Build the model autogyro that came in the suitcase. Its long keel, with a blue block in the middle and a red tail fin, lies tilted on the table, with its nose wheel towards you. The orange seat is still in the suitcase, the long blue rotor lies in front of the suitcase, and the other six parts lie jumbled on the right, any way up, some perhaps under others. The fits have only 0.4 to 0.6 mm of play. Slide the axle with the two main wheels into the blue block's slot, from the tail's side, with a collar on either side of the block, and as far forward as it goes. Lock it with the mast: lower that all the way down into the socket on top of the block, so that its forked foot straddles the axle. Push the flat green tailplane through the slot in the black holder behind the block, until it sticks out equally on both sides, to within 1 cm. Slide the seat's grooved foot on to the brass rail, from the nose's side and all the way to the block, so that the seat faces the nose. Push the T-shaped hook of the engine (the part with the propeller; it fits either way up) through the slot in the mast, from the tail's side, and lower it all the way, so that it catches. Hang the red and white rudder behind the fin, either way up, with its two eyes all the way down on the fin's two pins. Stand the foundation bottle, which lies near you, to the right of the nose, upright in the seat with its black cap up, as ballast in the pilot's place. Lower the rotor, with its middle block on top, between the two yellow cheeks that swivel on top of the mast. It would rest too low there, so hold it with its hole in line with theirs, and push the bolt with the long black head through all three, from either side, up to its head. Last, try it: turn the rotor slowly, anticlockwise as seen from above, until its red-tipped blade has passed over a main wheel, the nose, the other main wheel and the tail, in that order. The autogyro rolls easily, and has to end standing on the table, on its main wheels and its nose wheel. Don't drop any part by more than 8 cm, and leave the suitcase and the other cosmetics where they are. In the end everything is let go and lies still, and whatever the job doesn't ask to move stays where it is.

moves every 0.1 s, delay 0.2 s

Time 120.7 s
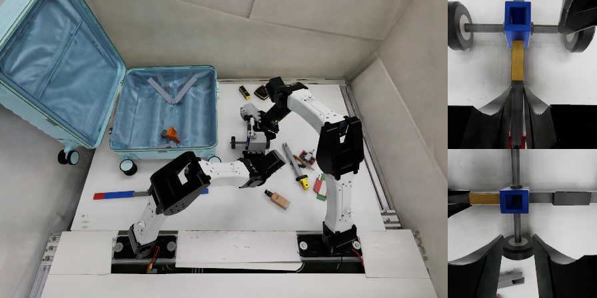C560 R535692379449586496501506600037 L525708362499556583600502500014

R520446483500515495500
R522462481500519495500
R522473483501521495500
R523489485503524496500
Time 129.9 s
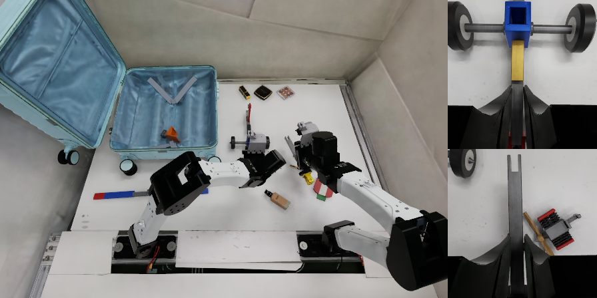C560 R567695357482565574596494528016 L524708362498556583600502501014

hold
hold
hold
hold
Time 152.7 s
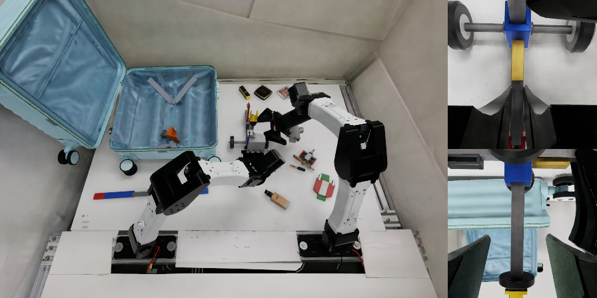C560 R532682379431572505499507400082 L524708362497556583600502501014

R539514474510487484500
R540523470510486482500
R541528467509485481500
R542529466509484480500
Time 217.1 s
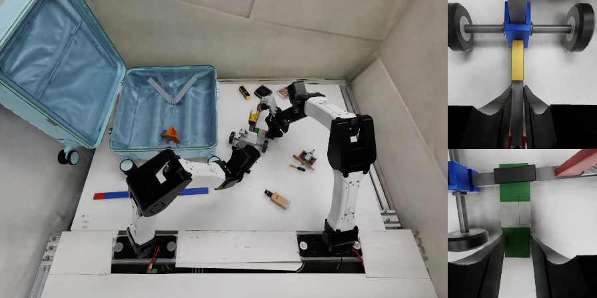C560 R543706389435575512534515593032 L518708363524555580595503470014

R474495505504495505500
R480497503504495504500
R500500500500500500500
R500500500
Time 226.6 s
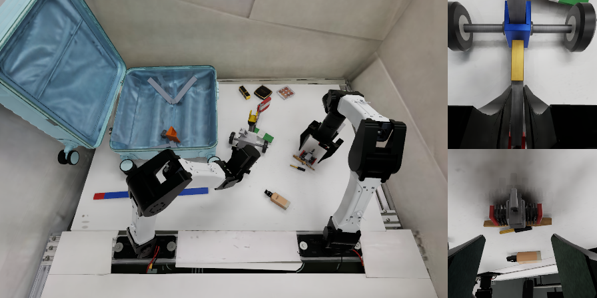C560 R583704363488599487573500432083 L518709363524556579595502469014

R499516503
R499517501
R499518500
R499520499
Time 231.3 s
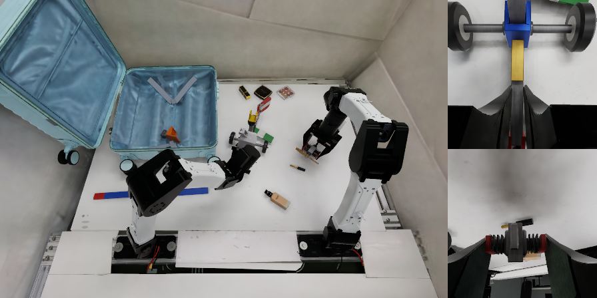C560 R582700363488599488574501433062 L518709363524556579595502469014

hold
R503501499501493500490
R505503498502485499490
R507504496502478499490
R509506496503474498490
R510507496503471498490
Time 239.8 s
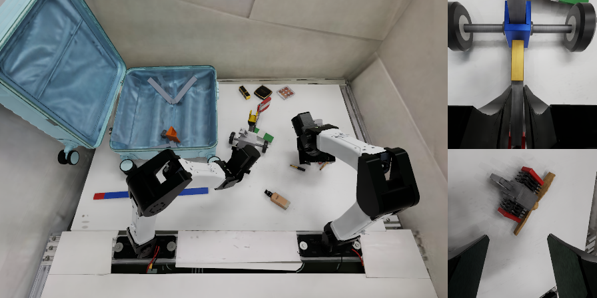C560 R590703355551580533586454479074 L518709363524556580595502469014

R501492507531519501500
R501492507531519501500
R502491508532519502500
R502491508532518503500
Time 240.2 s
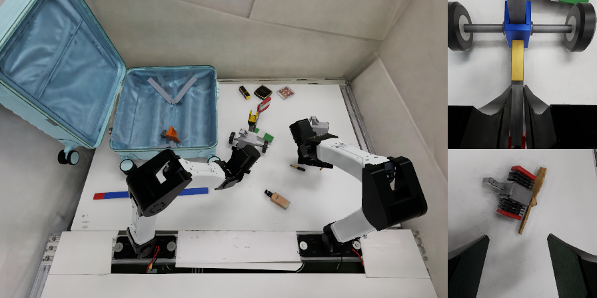C560 R590702354555572542582462457074 L518709363524556580595502469014

R502490507532518504500
R502489507532518504500
R502488507532517505500
R503488506532517505500
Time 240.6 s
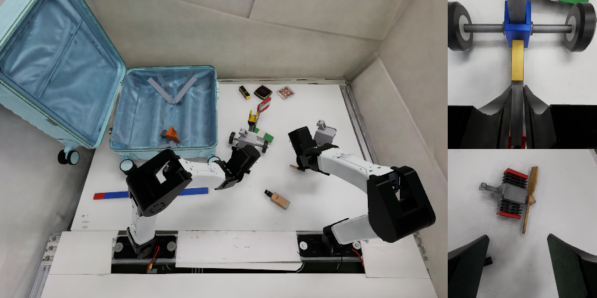C560 R589701353559563550576477439074 L518709363524556580595502469014

R504490506525513503500
R504490507519510502500
R504492508513507501500
R504494506509506500500
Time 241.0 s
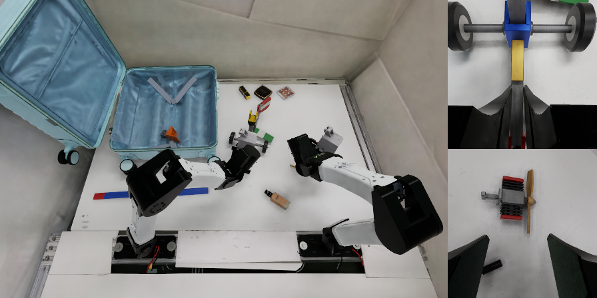C560 R589700354562555556570494429074 L518709363524556580595502469014

R504495504507505499500
R504496504506504499500
R504497503505503499500
R502499502503502499500
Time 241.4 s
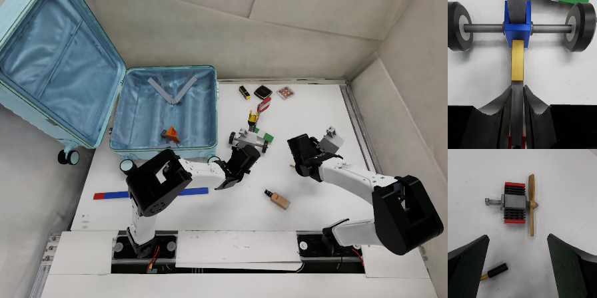C560 R589698355563553557568498427074 L518709363524556580595502469014

hold
hold
hold
hold
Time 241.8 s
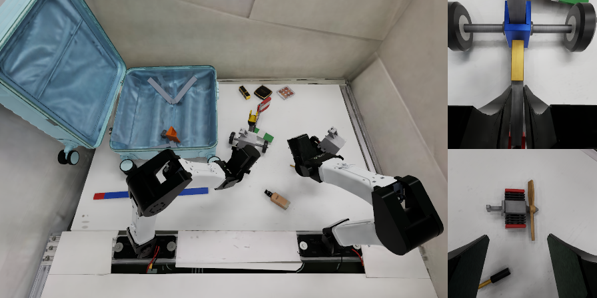C560 R590698355565550557566500425074 L518709363524556580595502469014

R500502499
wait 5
R505511504500498499493
R509519507500498498493
R511523509501498498495
R510519512
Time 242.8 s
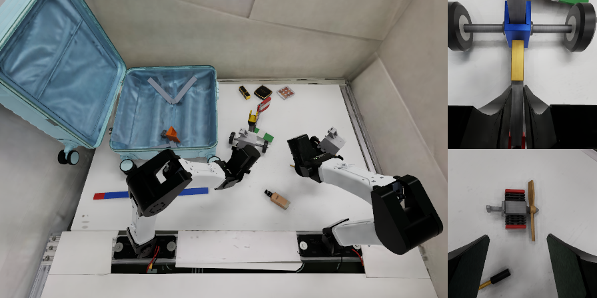C560 R590700355565549558567499426068 L518709363524556580595502469014

R506512515504498501500
R503508515504497502500
R502507513503497502500
R500505510502497503500
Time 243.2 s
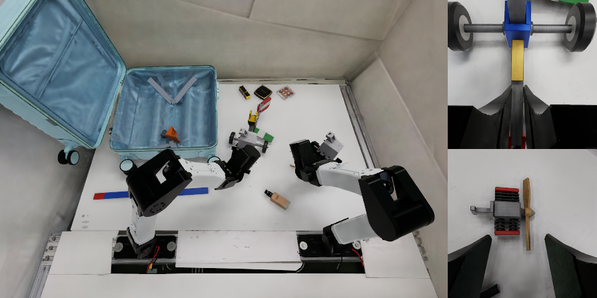C560 R594707356566548558567496426068 L518709363524556580595502469014

R501505509502498503500
R501506508502498503500
R502509507501498502500
R502510507
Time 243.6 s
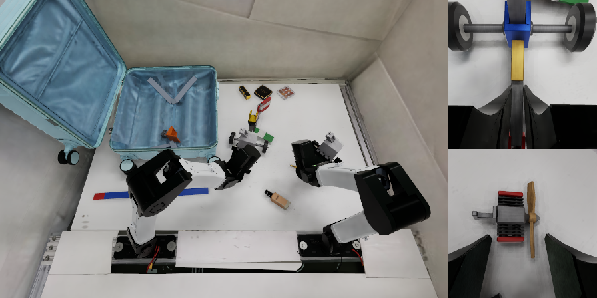C560 R595708358566547559568498426068 L518709363524556580595502469014

R501506507
R500503506501498503500
R500503503499498503500
R499503502
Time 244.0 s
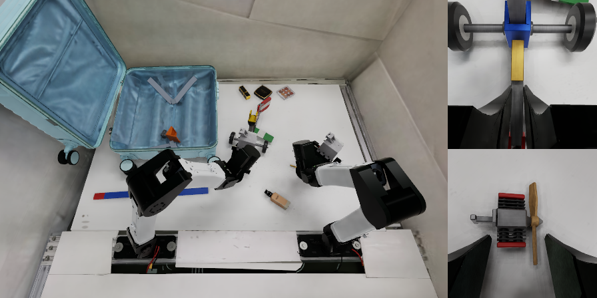C560 R595710359566546560568499426068 L518709363524556580595502469014

R499503502
R499503502
R499503501
R499502500
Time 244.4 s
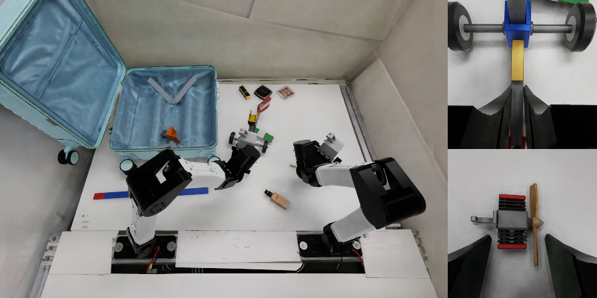C560 R596710360565547560568500427068 L518709363524556580595502469014

R498502499
R498502499
R498502499
R499502499
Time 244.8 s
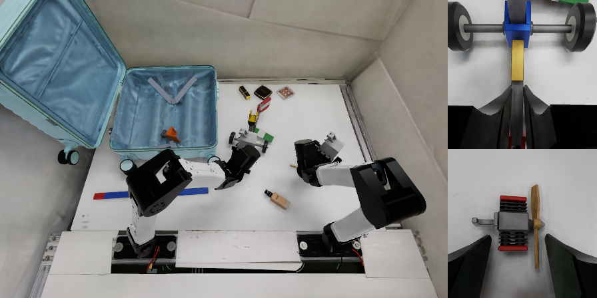C560 R596710360565547560568500427068 L518709363524556580595502469014

R499502499
R499502499499500500460
R499502499499500500460
R499502498499500500460
R500502498499500500460
R500502498499500500460
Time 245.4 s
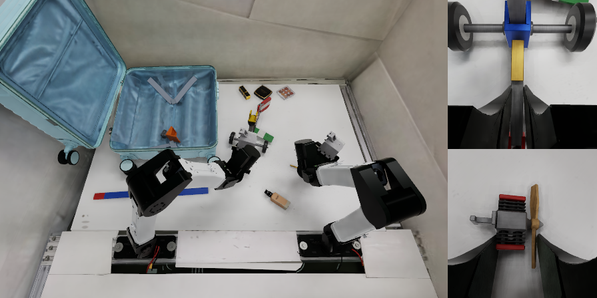C560 R596710360564547560569500427047 L518709363524556580595502469014

R500502498499500500460
R500497498
R500492499
R500483499
R500475500
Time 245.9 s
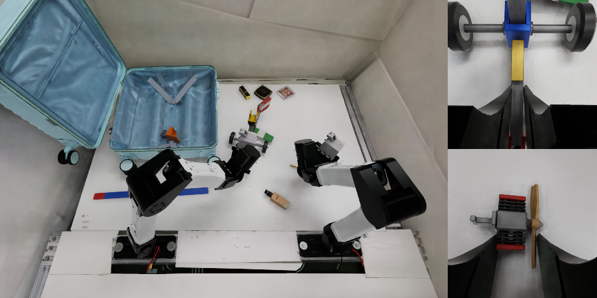C560 R595710360564548560569500427047 L518709363524556580595502469014

R501465501
R503455505505502498490
R503457510508503498490
R504466511509504498490
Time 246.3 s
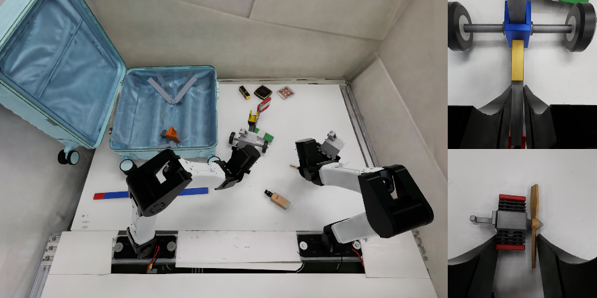C560 R595707357561554558571495430047 L518709363524556580595502469014

R504477510508504498490
R504481510508504498490
R504480513510504498490
R503478515511504498490
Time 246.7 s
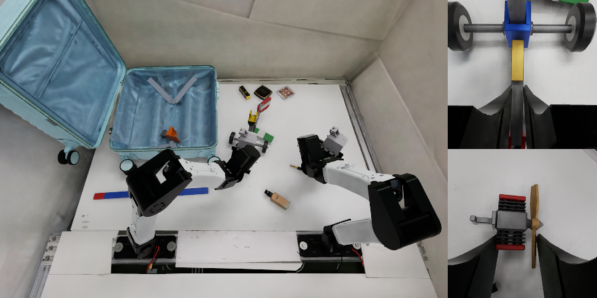C560 R595703356561554557571494430047 L518709363524556580595502469014

R503479514511504498490
R504481512510504498490
R504486507508503498490
R504491504505503499490
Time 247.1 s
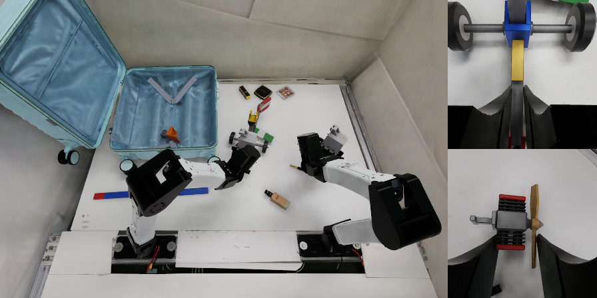C560 R595700359562552559570496429047 L518709363524556580595502469014

R502496501503501499490
hold
hold
R500503498
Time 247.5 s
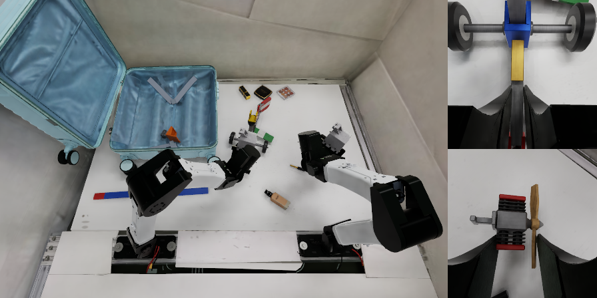C560 R596697360564547560568500427047 L518709363524556580595502469014

R500504497
R500504497
R500504497
R500504497
R500504497
R500504497
R500503498
R500502499
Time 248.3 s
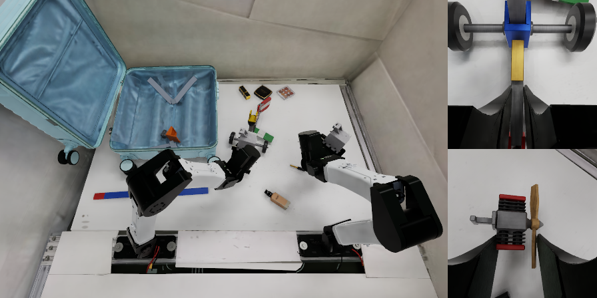C560 R596698360564547560568500427047 L518709363524556580595502469014

hold
hold
R490487509500492503490
R481473518501485506490
R473456525503478508490
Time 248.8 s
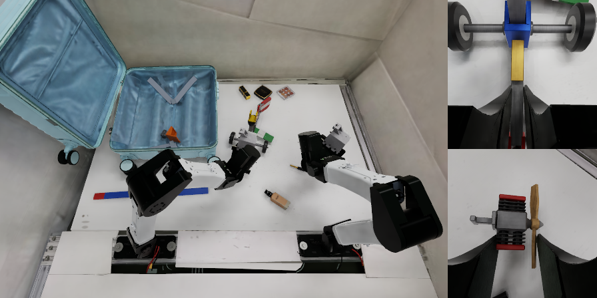C560 R596698360564547560569500427047 L518709363524556580595502469014

R469445531505474508490
R468441529506472506490
R468443524506471503490
R468451520503470500490
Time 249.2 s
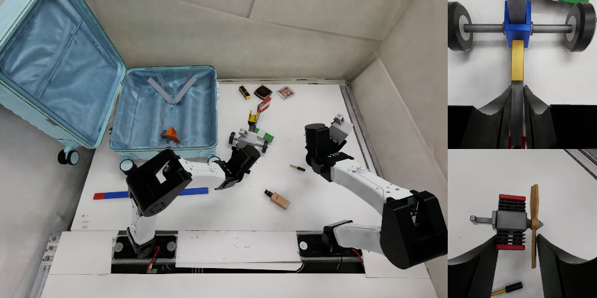C560 R589684367547547574581509442047 L518709363524556580595502469014

R469455518502470498490
R469467519500470497490
R469477519498470495490
R468489519495470494490
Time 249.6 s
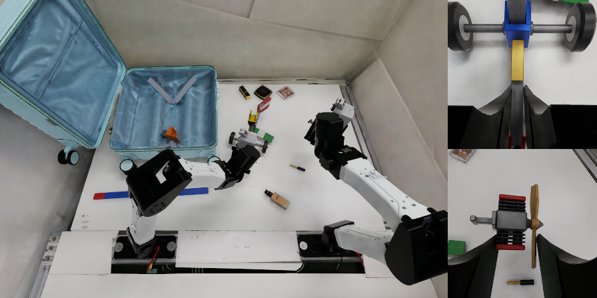C560 R583672371530545584592510462047 L518709363524556580595502469014

R467496521493470493490
R466503522492470493490
R467505522493469493490
R467504521494469494490
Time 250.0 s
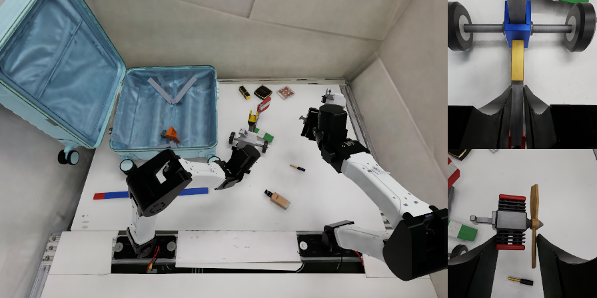C560 R575671375509550586599502488047 L518709363524556580595502469014

R467502521496468495490
R466500521497468495490
R466501520498467496490
R466501520499467496490
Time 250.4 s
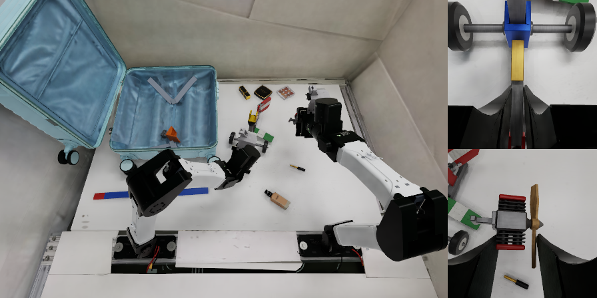C560 R568675379492557582599495513047 L518709363524556580595502469014

R466501519500467497490
R466501518501467498490
R465501517502466499490
R465500517503466500490
